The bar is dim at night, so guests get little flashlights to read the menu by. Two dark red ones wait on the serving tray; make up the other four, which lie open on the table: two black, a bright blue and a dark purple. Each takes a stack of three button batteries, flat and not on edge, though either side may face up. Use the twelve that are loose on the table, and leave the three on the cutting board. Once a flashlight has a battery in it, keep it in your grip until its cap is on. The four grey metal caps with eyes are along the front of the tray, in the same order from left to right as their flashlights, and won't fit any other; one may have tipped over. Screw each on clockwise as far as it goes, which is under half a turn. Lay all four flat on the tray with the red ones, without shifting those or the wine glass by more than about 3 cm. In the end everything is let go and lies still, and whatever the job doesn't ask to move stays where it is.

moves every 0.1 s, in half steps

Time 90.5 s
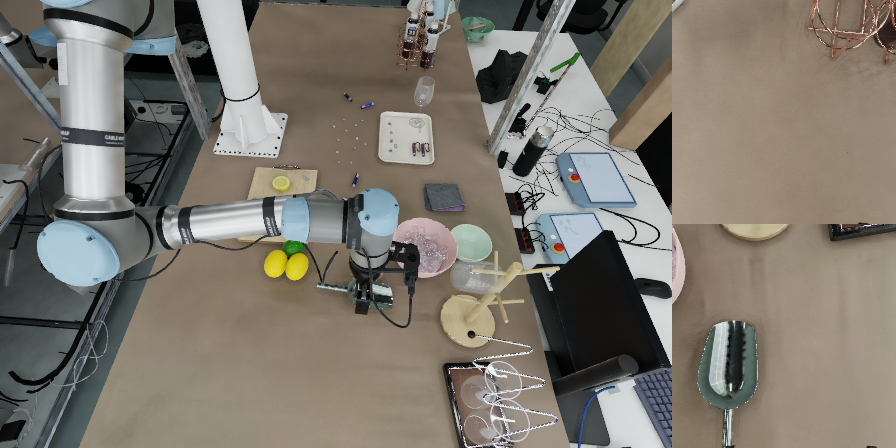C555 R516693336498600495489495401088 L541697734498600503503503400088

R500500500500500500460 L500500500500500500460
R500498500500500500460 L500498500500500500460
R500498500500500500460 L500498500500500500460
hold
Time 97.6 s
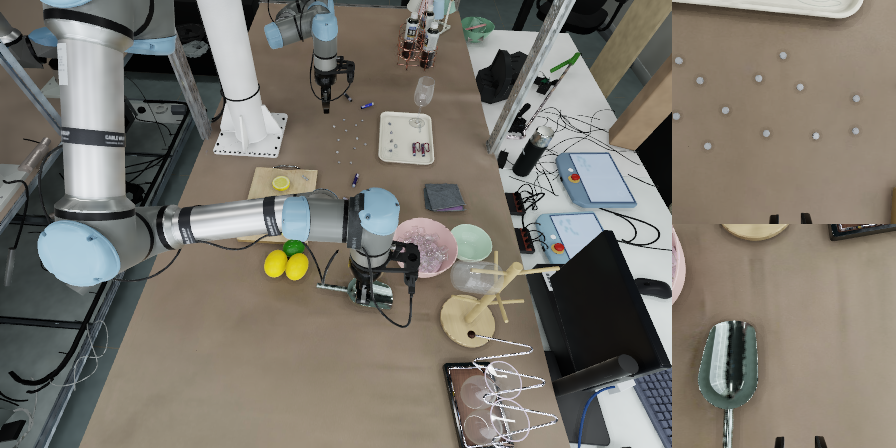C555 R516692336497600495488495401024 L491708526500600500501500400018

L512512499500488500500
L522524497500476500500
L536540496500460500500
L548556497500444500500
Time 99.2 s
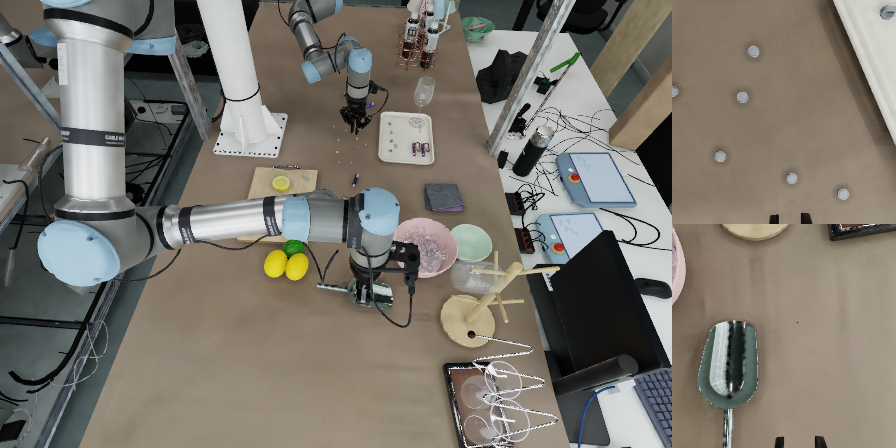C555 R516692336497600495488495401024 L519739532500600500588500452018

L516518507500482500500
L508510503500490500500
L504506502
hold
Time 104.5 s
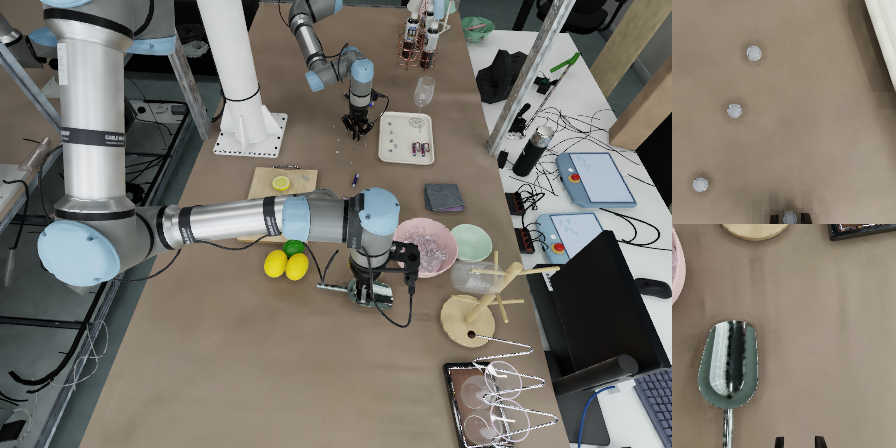C555 R516692336497600495488495401024 L522749535500600500591500459018

L500502500
hold
L500502500
L500502500
L500504500
hold
hold
hold
hold
hold
L500498500
L500496502
L500496502
L500496500
hold
L500498498
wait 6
L500502500
hold
hold
L500502502500500500482
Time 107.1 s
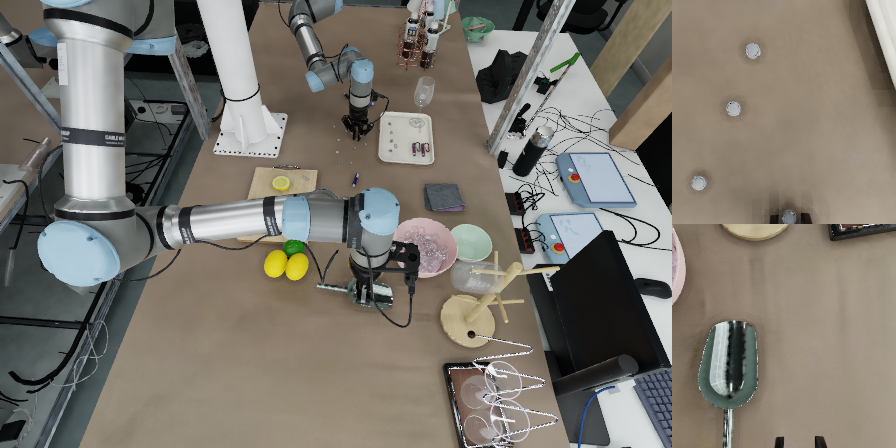C555 R516692336497600495488495401024 L521750534500600500591500459018

L500502500500500500482
L500500500500500500482
hold
L500500500500500500489
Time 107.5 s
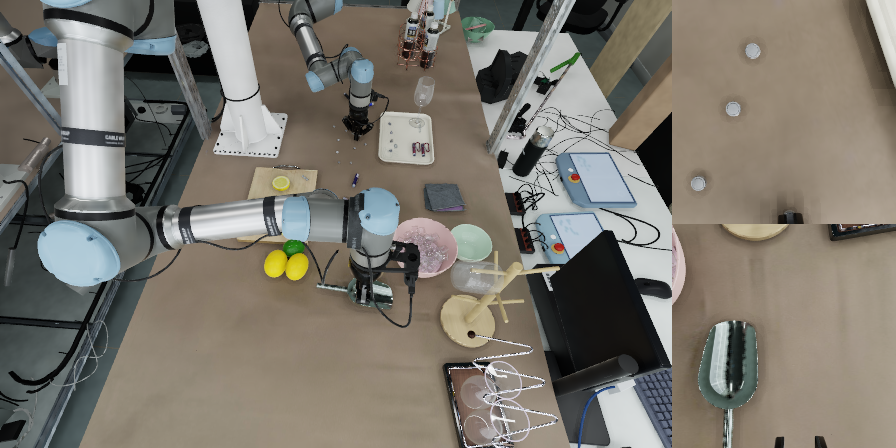C555 R516692336497600495488495401024 L522750534500600500591500459007

L500500500500500500493
L500478500500500500493
L498458500500500500493
L498420500
L500388502
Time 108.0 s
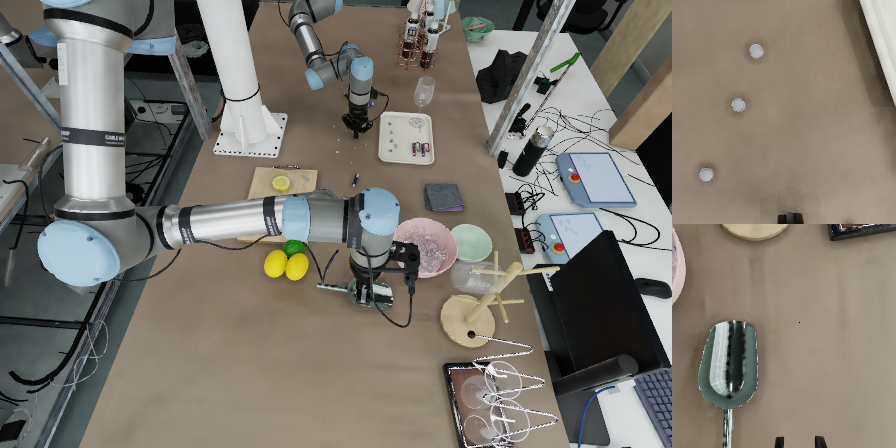C555 R516692336497600495488495401024 L521745534500600500591500459007

L504402504
L504428506
L504456506
L502478504
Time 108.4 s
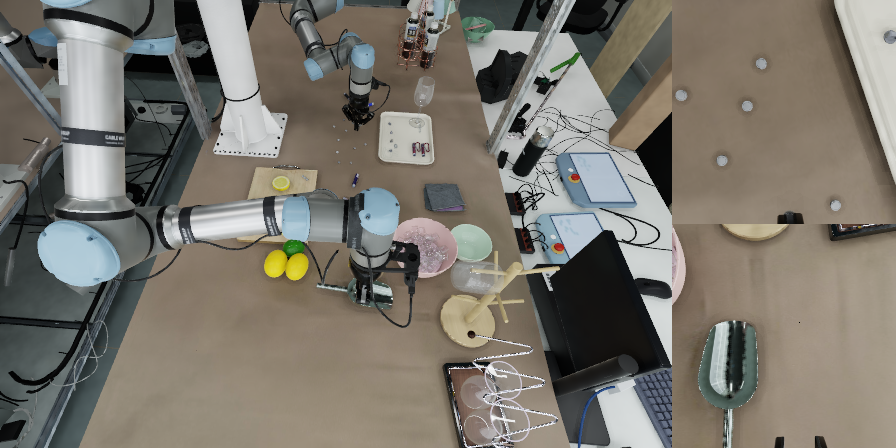C555 R516692336497600495488495401024 L521736534500600500591500459007

L502488504
L502494502
hold
hold
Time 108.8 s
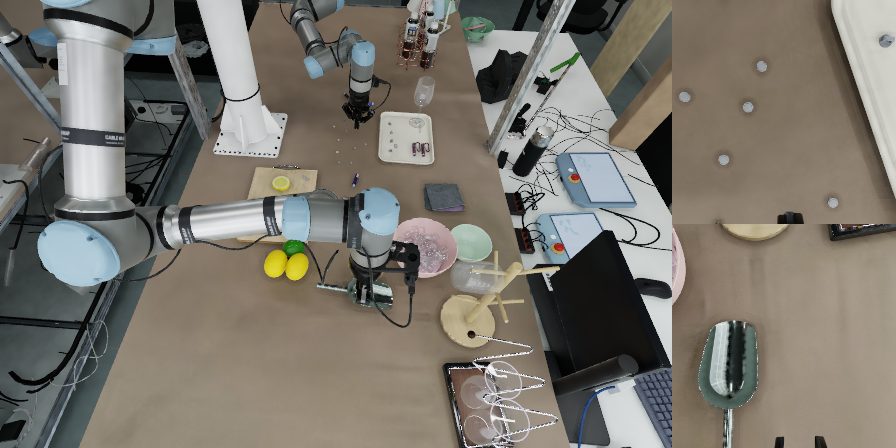C555 R516692336497600495488495401024 L521734534500600500591500459007

L500504502
L500506500
L500504500
L500504500
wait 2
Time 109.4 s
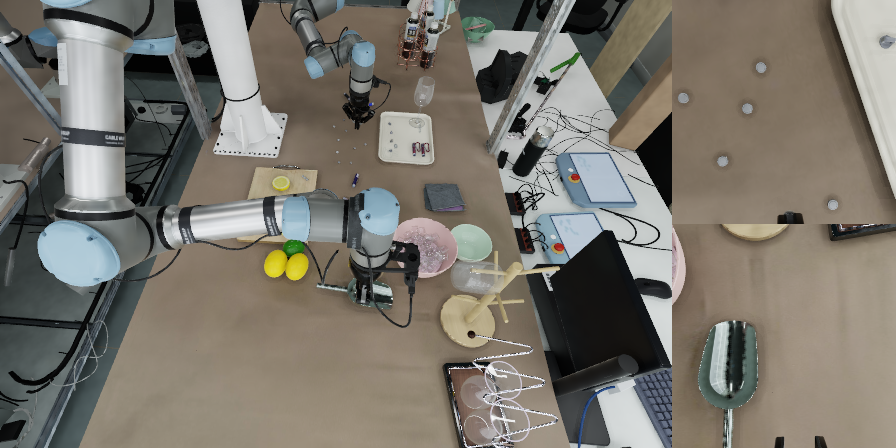C555 R516692336497600495488495401024 L522735534500600500591500459007

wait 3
R501506512498490500500
R507524544490466505500
R512548593481430511500
R512574650473392518500
R509592702469360522500
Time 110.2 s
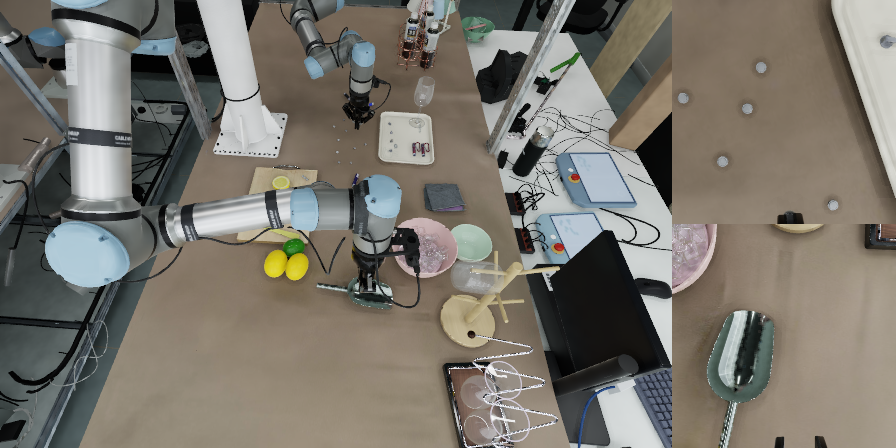C555 R517697346496599488513488402024 L521735534500600500591500459007

R500600739470340524500
R497578695477372520500
R487574697479374519500
R480562682485386517500
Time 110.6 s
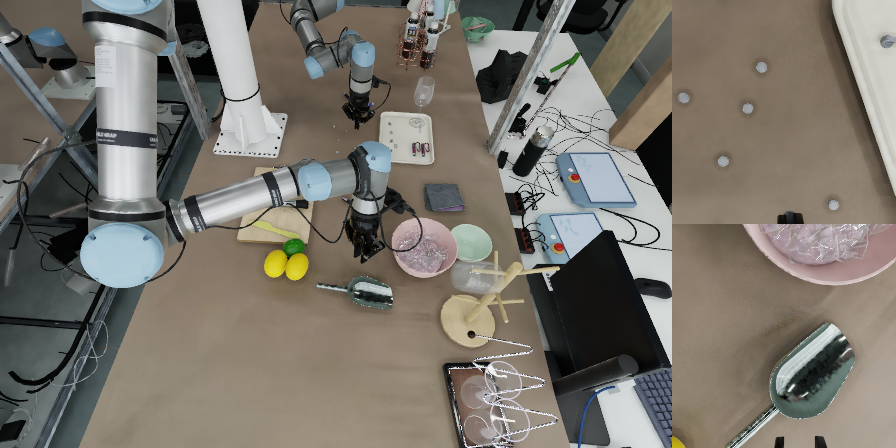C555 R517707368497597475562482423024 L521735534500600500591500459007

R478550654489406513500
R483536611493432509500
R489522571496458504500
R493512539498478502500
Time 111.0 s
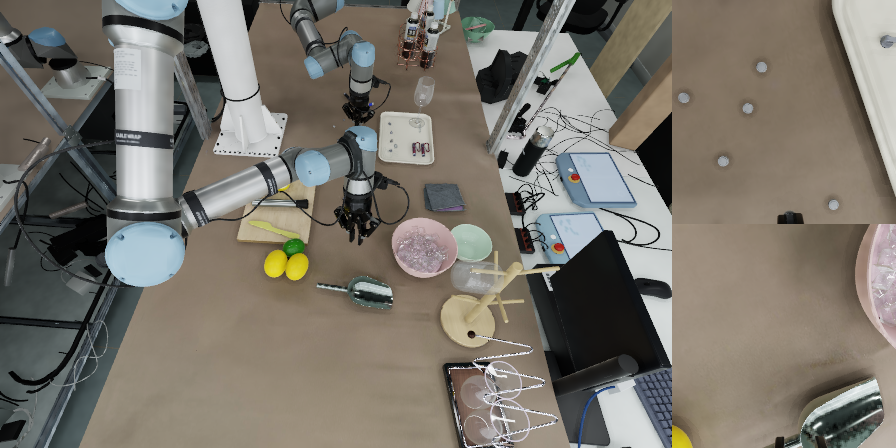C555 R515713385502596471586483451024 L521735534500600500591500459007

R495504520498490502500
R497502510
R498500504
hold
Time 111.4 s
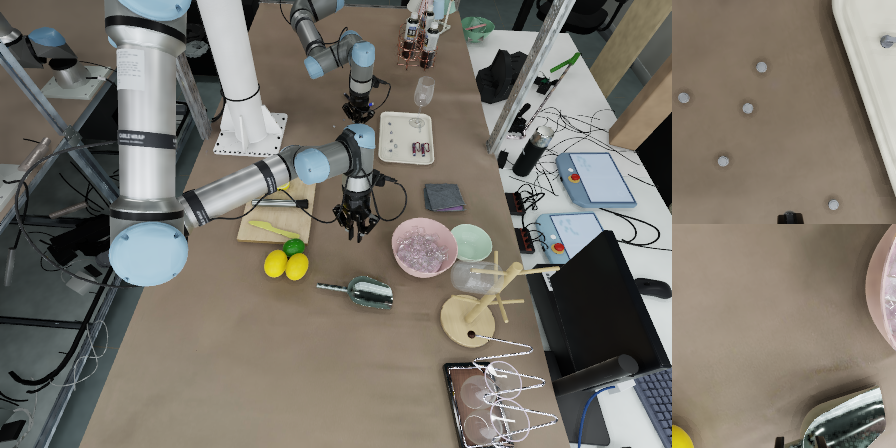C555 R514713387503595470588484455024 L521735534500600500591500459007

hold
hold
R502504506500494500500
R508514526498480502500
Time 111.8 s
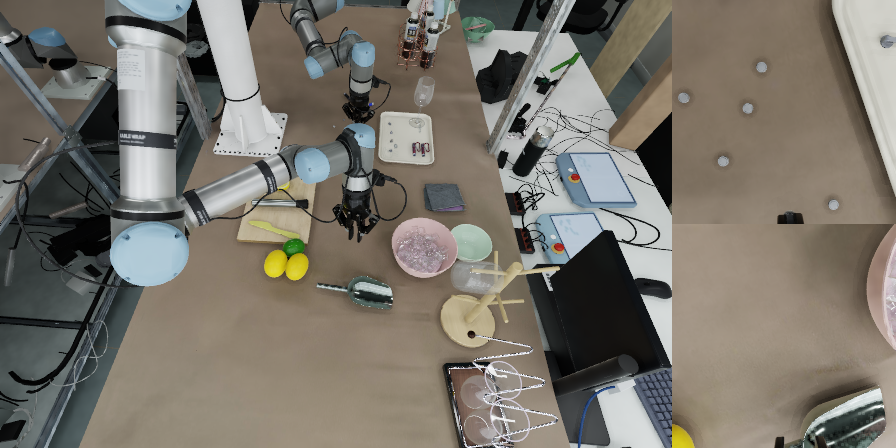C555 R514713387503595470588484456024 L521735534500600500591500459007

R516530555496456504500
R524548593495430508500
R529566628493404513500
R525580665489382515500
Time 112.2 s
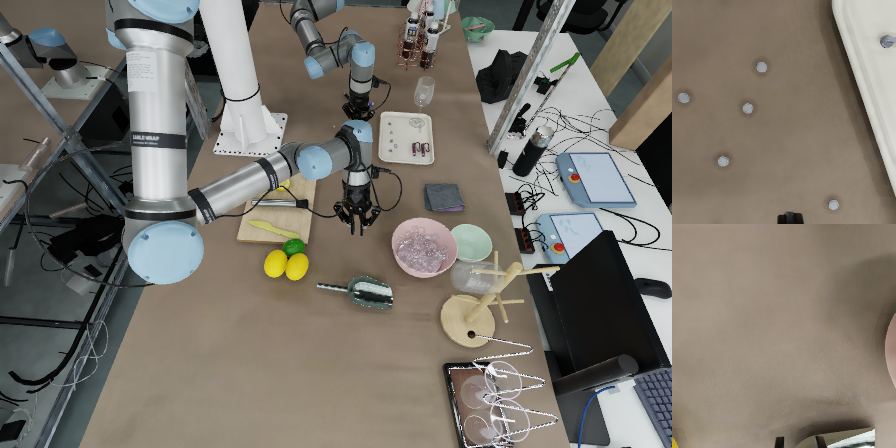C555 R517718397508595469597486480024 L521735534500600500591500459007

R519590697489368517500
R507596720487360517500
R491594731487360515500
R477590732489364513500
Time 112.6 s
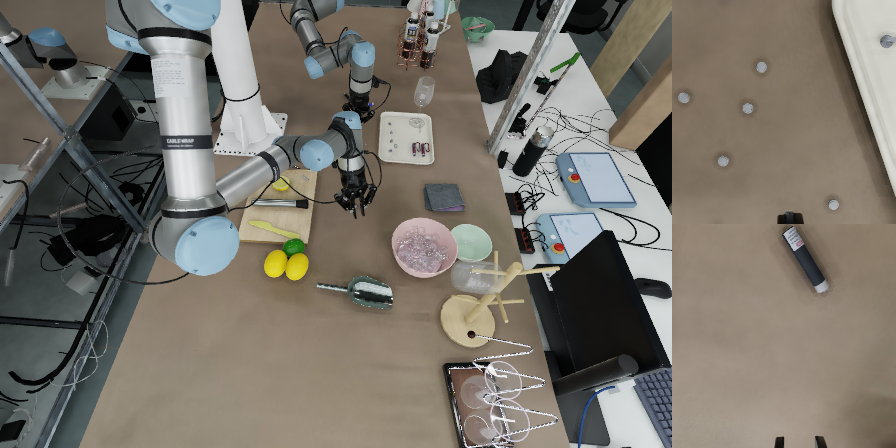C555 R519727418517594471595492530024 L521735534500600500591500459007

R468578717489378511500
R464564687491398509500
R467548640494424506500
R476532592496450504500
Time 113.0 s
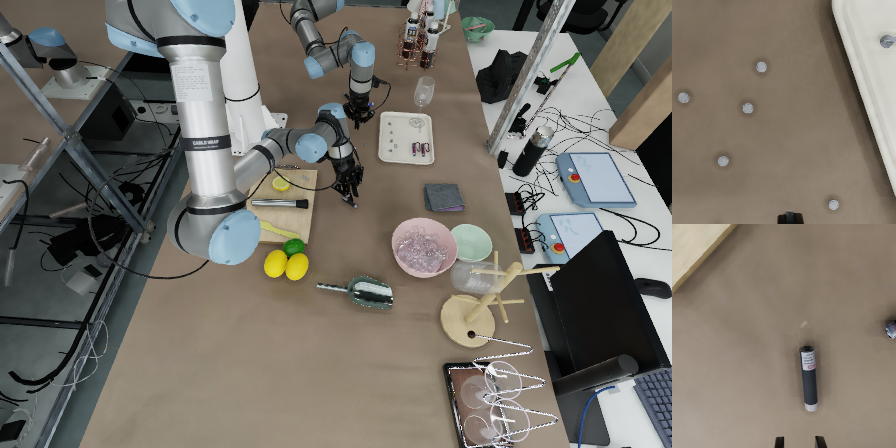C555 R515736443525594477570498571024 L521735534500600500591500459007

R485520553498470502500
R494510526498484500500
R497506512500494500500
R500504504
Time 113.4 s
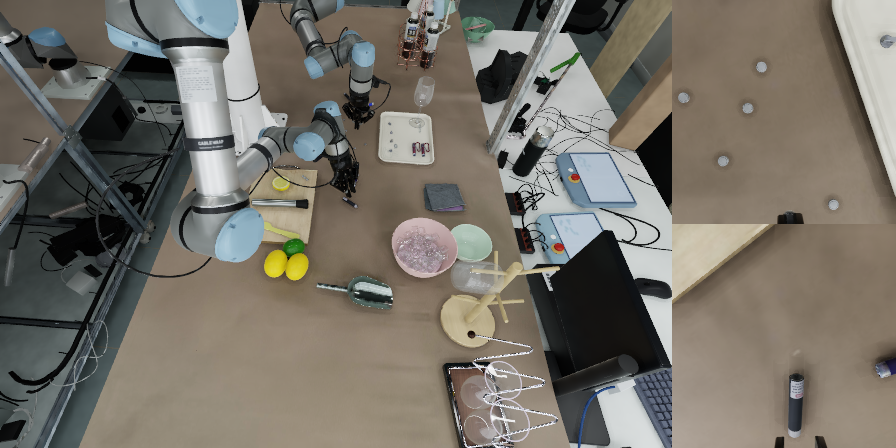C555 R514738450527594480561500579024 L521735534500600500591500459007

hold
hold
hold
hold
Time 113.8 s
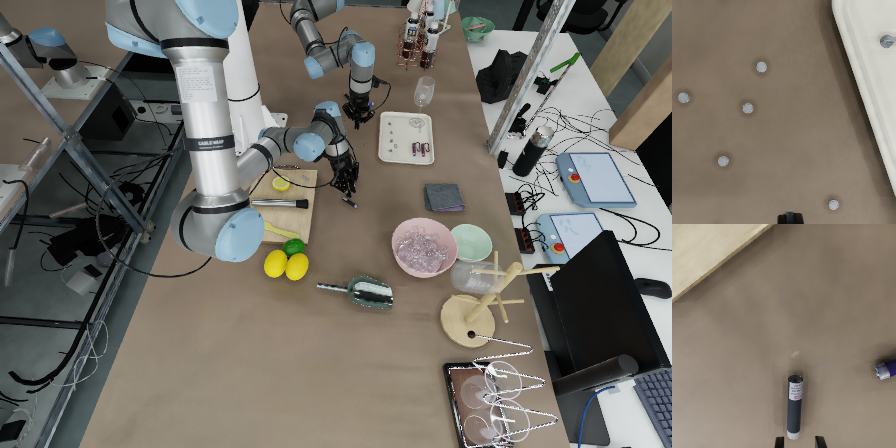C555 R514739450527594480561499580024 L521735534500600500591500459007

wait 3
R502518498
R502554494500504500500
R501572490500506500500
R500564494
R500546496
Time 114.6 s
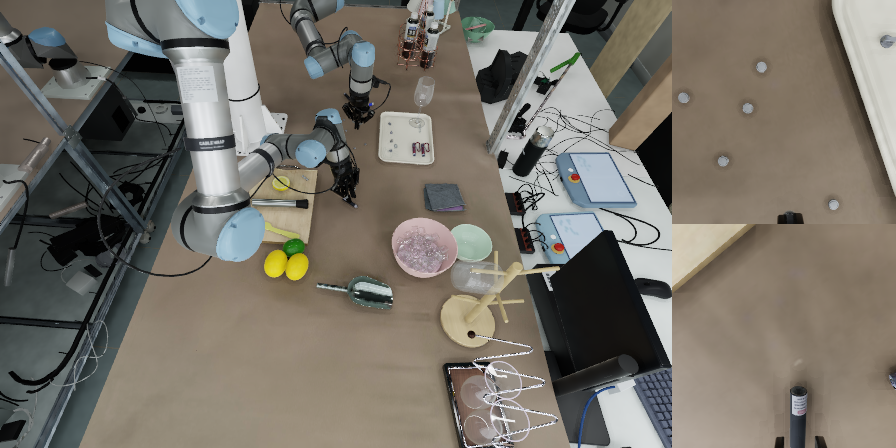C555 R514745449527594480563499578024 L521735534500600500591500459007

R500526498
R500514500
R498506500
hold
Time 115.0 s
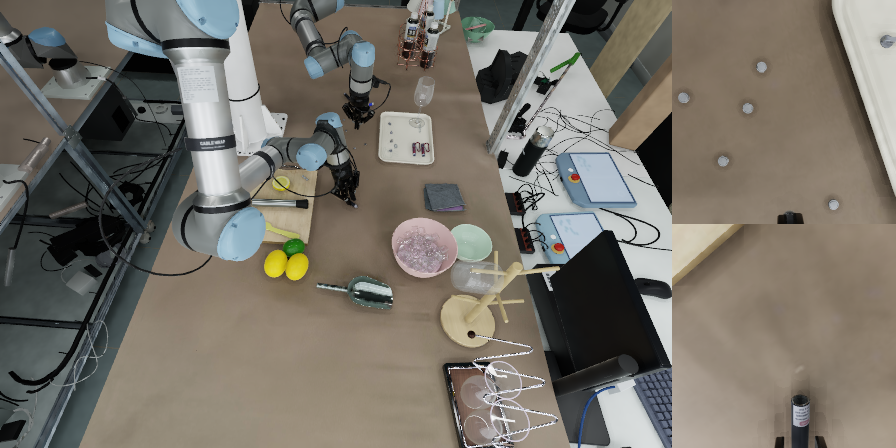C555 R514748448526594479563499578024 L521735534500600500591500459007

hold
hold
hold
R500500500
R500502500
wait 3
R500504500
R500504500
R500504500
R502504500
hold
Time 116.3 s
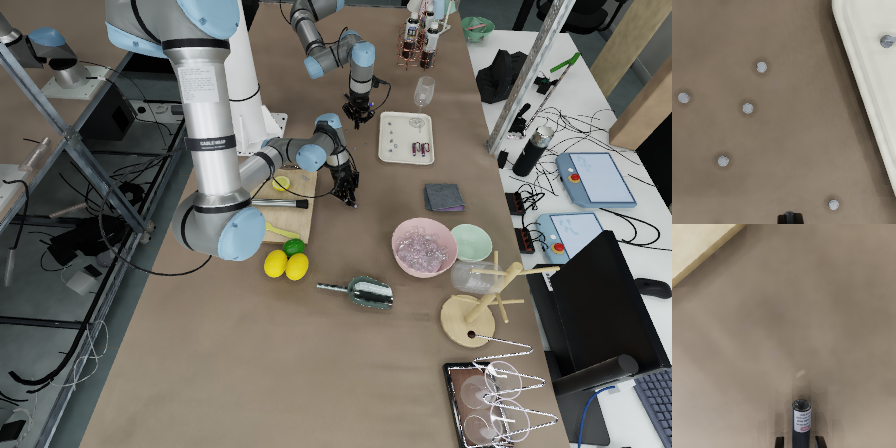C555 R514749448526594479563499578024 L521735534500600500591500459007

hold
R500502500
hold
hold
R500502500
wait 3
R500502500
hold
R500504500
hold
hold
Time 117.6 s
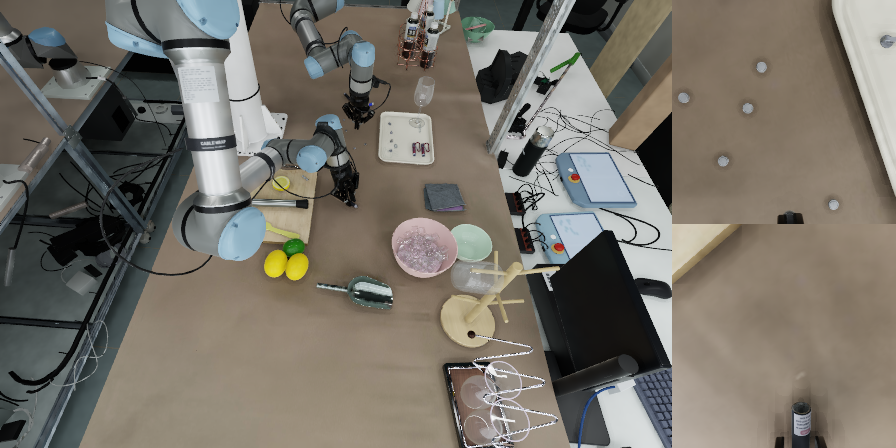C555 R514750448526594479563499578024 L521735534500600500591500459007

hold
R500502500
hold
hold
R500502500
hold
R500502500
R500502500
R500502500
R500502500
R500502500
R500502500
R500504500
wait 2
R500500500
hold
R500498500
R498496498
R498494498
R498492498
R498492498
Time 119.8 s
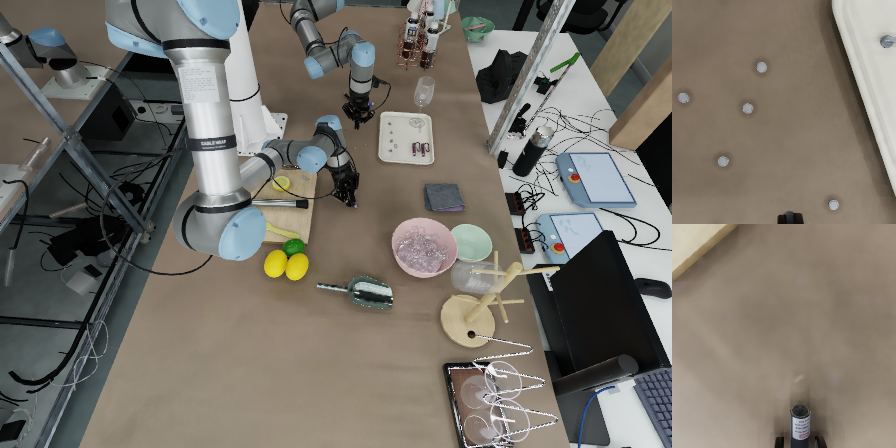C555 R514750449527594479563499578025 L521735534500600500591500459007

R498494498
R500498498
R500500500
R500502500
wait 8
R500500500500500500476
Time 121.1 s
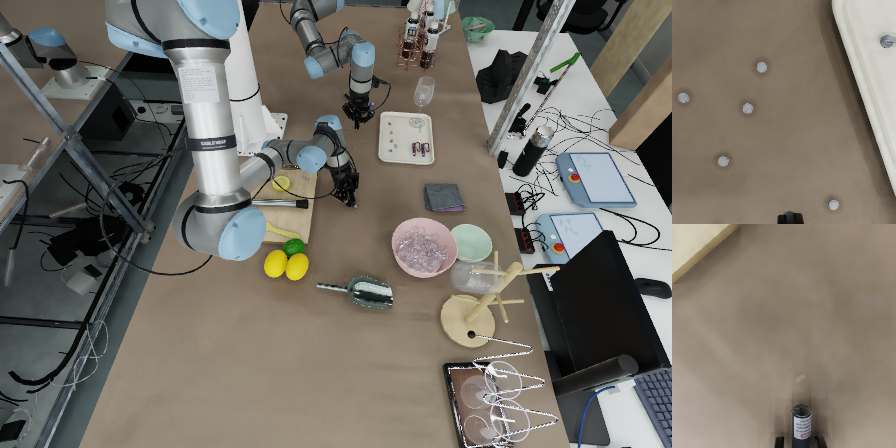C555 R514750449526594479563499578025 L521735534500600500591500459007

R500500500500500500476
R500500500500500500476
hold
R500500500500500500489
